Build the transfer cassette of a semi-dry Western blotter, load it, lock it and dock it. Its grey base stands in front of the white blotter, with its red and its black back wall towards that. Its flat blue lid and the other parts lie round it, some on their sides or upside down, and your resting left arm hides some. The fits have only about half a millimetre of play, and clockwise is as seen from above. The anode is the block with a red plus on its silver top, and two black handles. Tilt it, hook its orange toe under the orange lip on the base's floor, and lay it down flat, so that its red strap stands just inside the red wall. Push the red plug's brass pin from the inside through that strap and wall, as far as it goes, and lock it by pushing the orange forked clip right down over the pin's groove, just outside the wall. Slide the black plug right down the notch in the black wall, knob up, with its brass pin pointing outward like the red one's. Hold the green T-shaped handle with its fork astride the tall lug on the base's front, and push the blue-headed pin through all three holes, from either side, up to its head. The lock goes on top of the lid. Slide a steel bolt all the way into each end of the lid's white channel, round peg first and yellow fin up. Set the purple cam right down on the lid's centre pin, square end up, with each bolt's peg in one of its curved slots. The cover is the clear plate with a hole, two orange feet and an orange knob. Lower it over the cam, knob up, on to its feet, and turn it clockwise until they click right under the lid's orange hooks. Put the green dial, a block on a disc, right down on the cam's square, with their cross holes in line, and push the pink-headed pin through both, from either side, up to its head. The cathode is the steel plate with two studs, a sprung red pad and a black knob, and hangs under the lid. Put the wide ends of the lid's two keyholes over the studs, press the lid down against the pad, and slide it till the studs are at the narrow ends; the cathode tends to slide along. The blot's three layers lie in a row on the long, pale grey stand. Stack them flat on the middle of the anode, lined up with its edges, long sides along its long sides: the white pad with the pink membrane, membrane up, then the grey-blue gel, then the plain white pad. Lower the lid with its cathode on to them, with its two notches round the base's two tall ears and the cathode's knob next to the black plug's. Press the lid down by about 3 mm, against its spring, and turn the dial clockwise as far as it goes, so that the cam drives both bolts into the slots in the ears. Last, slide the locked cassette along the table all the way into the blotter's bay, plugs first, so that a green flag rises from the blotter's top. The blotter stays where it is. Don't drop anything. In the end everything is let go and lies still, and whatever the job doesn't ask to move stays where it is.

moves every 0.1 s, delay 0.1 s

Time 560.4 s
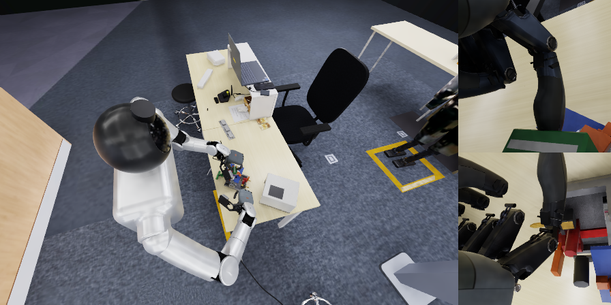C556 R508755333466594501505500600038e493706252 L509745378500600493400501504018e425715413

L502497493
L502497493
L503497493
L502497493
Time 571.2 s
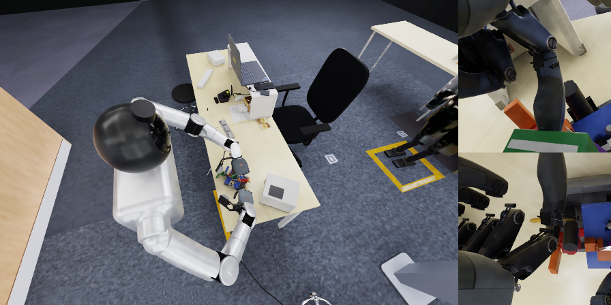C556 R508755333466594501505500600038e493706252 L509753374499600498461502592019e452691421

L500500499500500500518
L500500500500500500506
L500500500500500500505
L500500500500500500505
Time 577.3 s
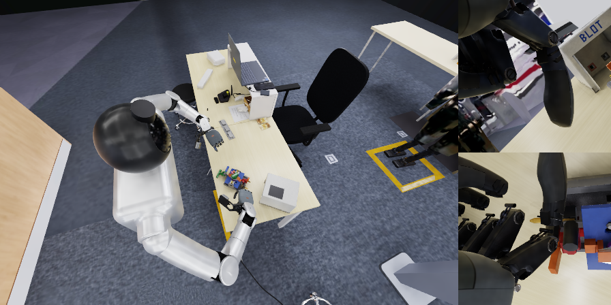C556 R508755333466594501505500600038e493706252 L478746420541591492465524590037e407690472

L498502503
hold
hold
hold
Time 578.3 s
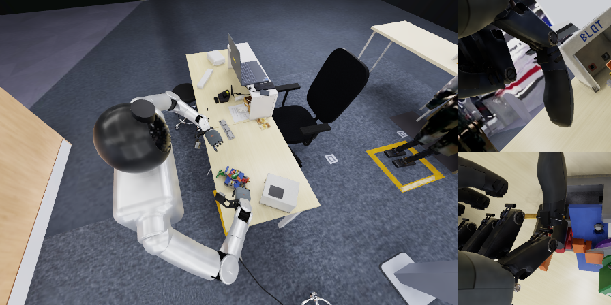C556 R505755336475597496505506600038e493706253 L477747421541591491465524590037e406691473

R491498510495499492495
R490497511496498493500
R491497512496498493500
R490498512495498492500
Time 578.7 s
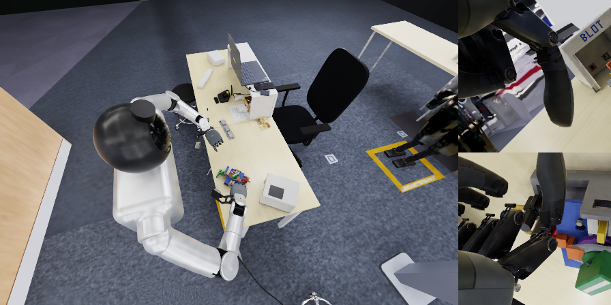C556 R502755340485598489505512599037e493707256 L477747421541591491465525590037e406691473

R489497513495498491500e494509514
R490496512496498492500e493510514
R487498512497499494500
R490498511496499494500
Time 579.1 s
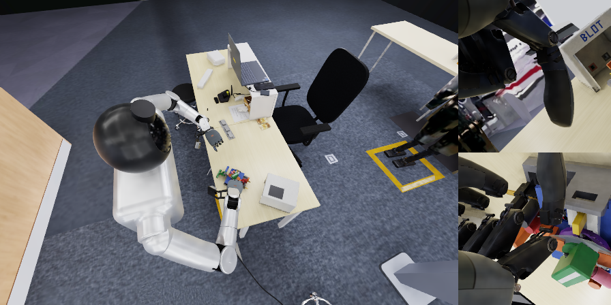C556 R499754344498598481505519598037e492710261 L477747421541591491465525590037e406691473

R491498509496498495500
R493498509497499495493
R494498508498499495493
R493498508498499495500
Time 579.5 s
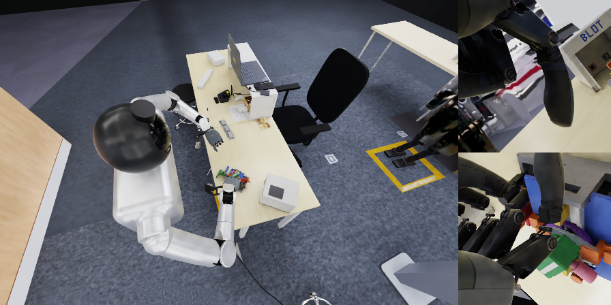C556 R496753347506597476506524597031e491711265 L477747421541591491465525590037e406691473

R494499507498499496500e492507510
R493499506498499497500e492507509
R492499505498499498500
R495499505499499497500
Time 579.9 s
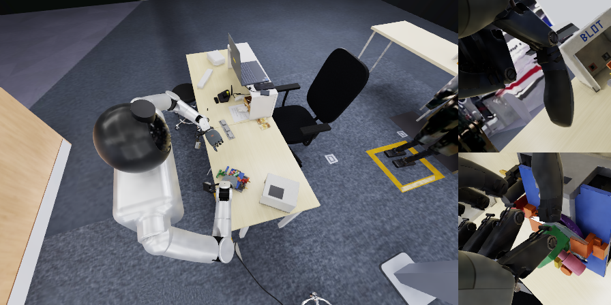C556 R494753349512595472507527596030e489713269 L477747421541591491465525590037e406691473

R496499505499499497500
R496499504498499498500
R496499504499500498500
R497499505499500497500
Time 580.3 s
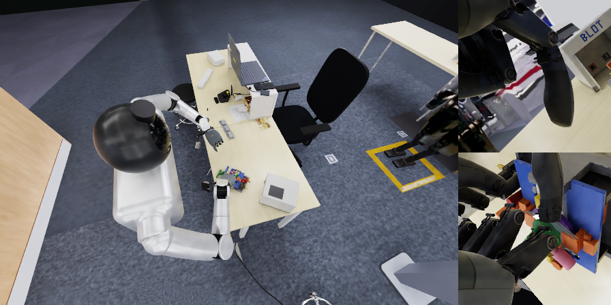C556 R492753350516594470507529595030e488714271 L477747421541591491465525590037e406691473

R495500504498499497500
R495499504498499497500
R496499504
R496499505499499498500
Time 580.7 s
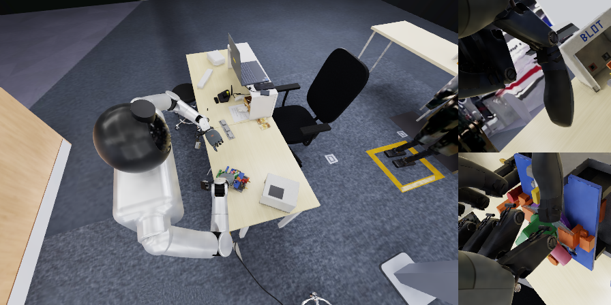C556 R491752352520593468508531595030e488714274 L477747421541591491465525590037e406691473

R496500504498499497500
R497500504498500497500
R498499503
R498500501
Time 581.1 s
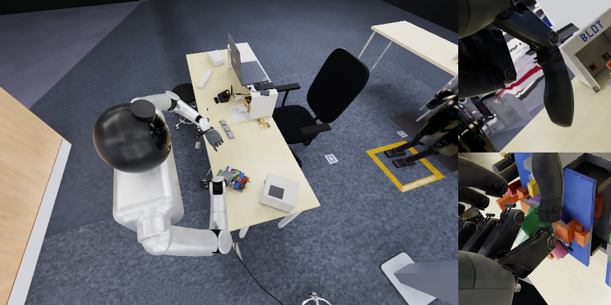C556 R490752353523591466509533594030e487714276 L477747421541591491465525590037e406691473

hold
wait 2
R498501506502501499500
R497501512504502498500
R495502515504503498500
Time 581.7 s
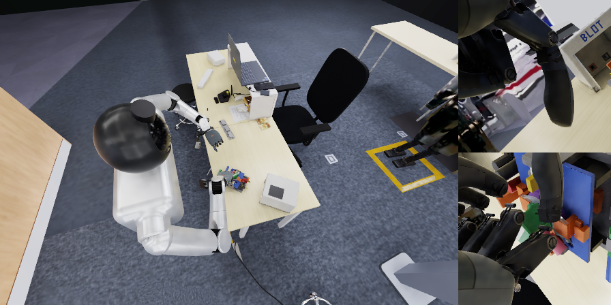C556 R490752354524591467510531595030e486715277 L477747421541591491465525590037e406691473

R495502515504503498500
R494502515504503498500
R495502514504503498500
R495501510503502499500
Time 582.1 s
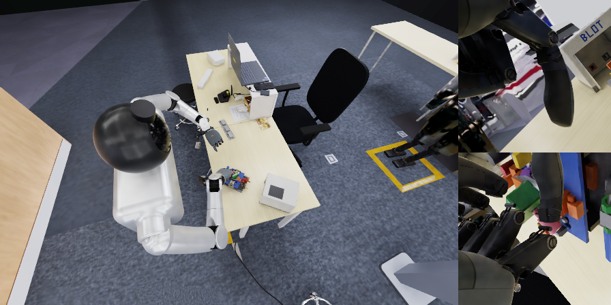C556 R489753360526592472516525596030e483717281 L477747421541591491465525590037e406691473

R496502511503502498500
R497502513504502498500
R495502514504502498500e484507510
R496502514504503497500e481508511
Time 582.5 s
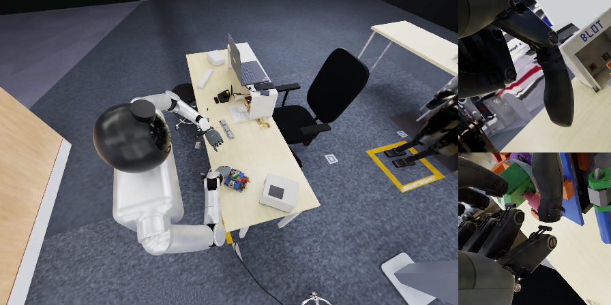C556 R488753365529593476520519596030e480718284 L477747421541591491465525590037e406691473

R492504515504503499500
R494503515504503499500
R496501511503502499500
R496502511503502499500
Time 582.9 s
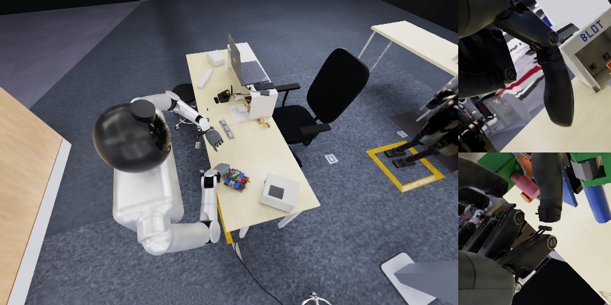C556 R486754371530593480525513596030e474720287 L477747421541591491465525590037e406691473

R497504512503503498500e486504509
R496505514503503497500e485504510
R494506515504503499500
R496505514504503498500
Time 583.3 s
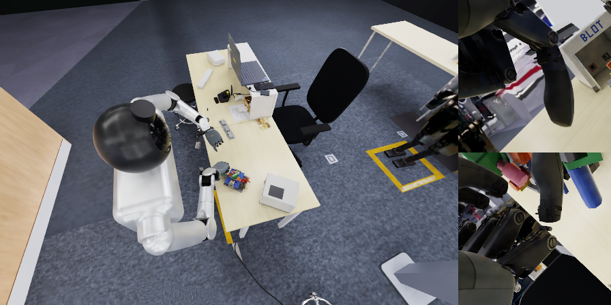C556 R485756376533593483529507595030e470721291 L477747421541591491465525590037e406691473

R497505514504503498500
R497504510503502499500
R498505509503502498500
R499506510503502498500
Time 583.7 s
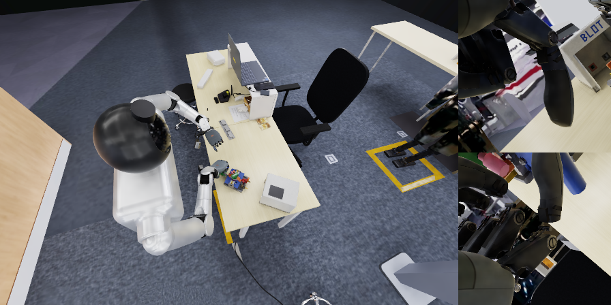C556 R485758380535593486533501594030e467721294 L477747421541591491465525590037e406691473

R498507510503502498500
R499506510503502498500
R498506508502502499500
R498504508502502499500
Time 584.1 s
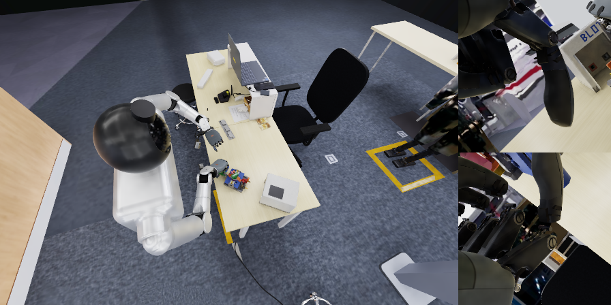C556 R485761384538592489537496593029e464721297 L477747421541591491465525590037e406691473

R498504507
R499503505501500499500
R501503502
R502504500
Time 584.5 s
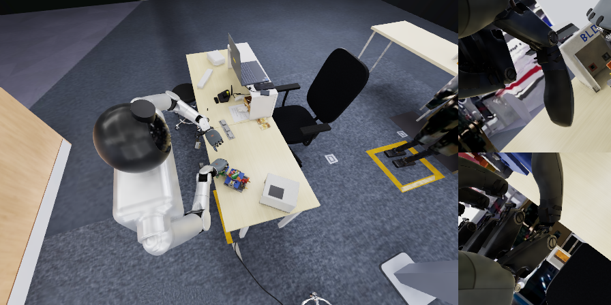C556 R484762386539592490538494592029e463721299 L477747421541591491465525590037e406691473

R502505499
R502505499
R503505499
R503504499
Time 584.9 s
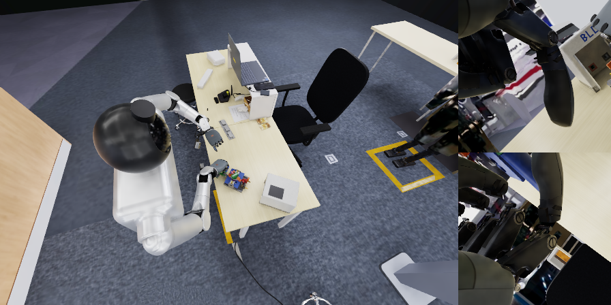C556 R485764386539592491538494592029e463721299 L477747421541591491465525590037e406691473

R502503500
R502503499
R502503499
R503504500
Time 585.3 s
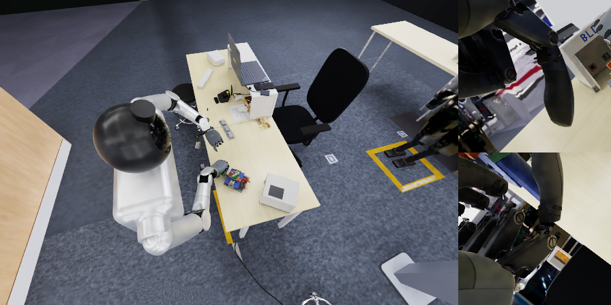C556 R486765386539592491538494592029e463720299 L477747421541591491465525590037e406691473

R503504499
R503503499
R503504500
R503504499
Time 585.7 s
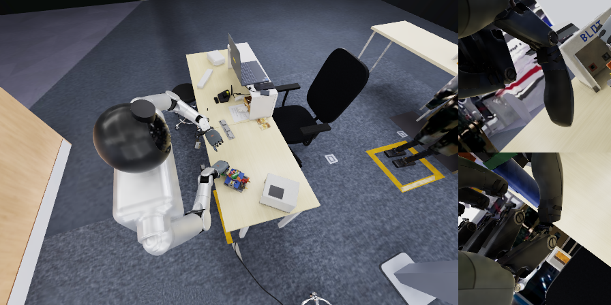C556 R486767385539592490538494592029e463720299 L477747421541591491465525590037e406691473

R502503500
hold
hold
hold
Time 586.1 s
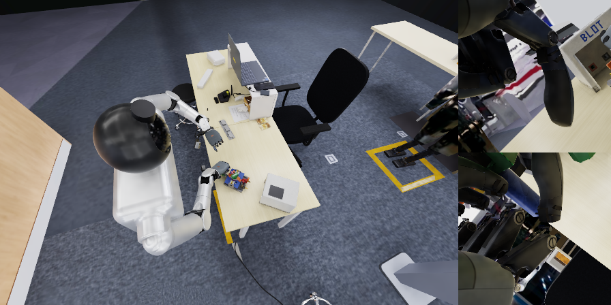C556 R487768385539592490538494592029e463720299 L477747421541591491465525590037e406691473

hold
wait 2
R500499500500500500473
R500499500500500500473
R500500500500500500494
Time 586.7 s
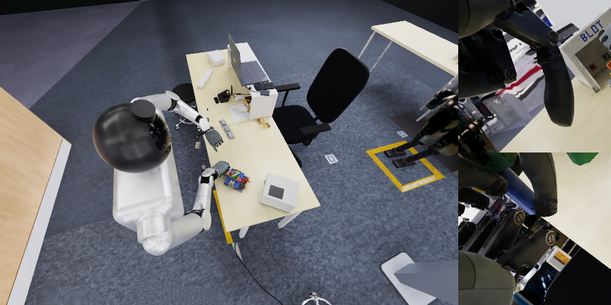C556 R487768385539592490538494592012e464720299 L477747421541591491465525590037e406691473

R500500499500500500494
R500500500500500500494
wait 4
R504500496500499500494
R509500492500497500494
R512500489500497499494
